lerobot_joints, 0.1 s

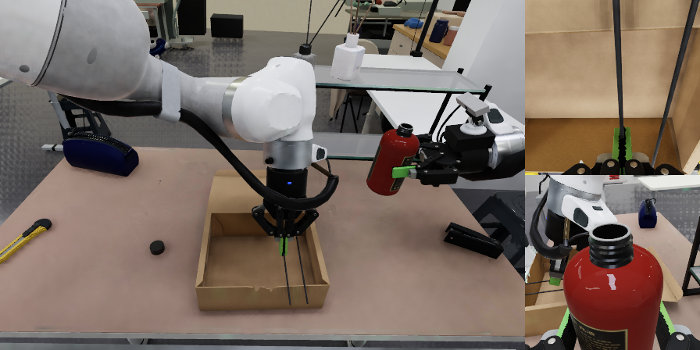R joints 38 -24 -49 -147 64 107 -125, 422 -262 220, 9 97 -23, 100 -9 -1, 70. L joints -36 13 -14 -110 -15 108 -43, 298 -43 93, -38 -1 -92, 3 -100 0, 2. Camera -54 20 554, 78 -3 -62, 0 -100 4
{"right_j1.pos": 38.2, "right_j2.pos": -23.6, "right_j3.pos": -49.3, "right_j4.pos": -146.8, "right_j5.pos": 63.5, "right_j6.pos": 107.3, "right_j7.pos": -125.3, "right_grip.pos": 80, "left_j1.pos": -36.3, "left_j2.pos": 12.6, "left_j3.pos": -13.7, "left_j4.pos": -109.5, "left_j5.pos": -15.2, "left_j6.pos": 107.7, "left_j7.pos": -42.9, "left_grip.pos": 3}

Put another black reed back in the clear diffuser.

{"right_j1.pos": 38.2, "right_j2.pos": -23.6, "right_j3.pos": -49.3, "right_j4.pos": -146.8, "right_j5.pos": 63.5, "right_j6.pos": 107.3, "right_j7.pos": -125.3, "right_grip.pos": 34, "left_j1.pos": -36.3, "left_j2.pos": 8.5, "left_j3.pos": -13.5, "left_j4.pos": -107.0, "left_j5.pos": -14.2, "left_j6.pos": 103.8, "left_j7.pos": -43.1, "left_grip.pos": 0}
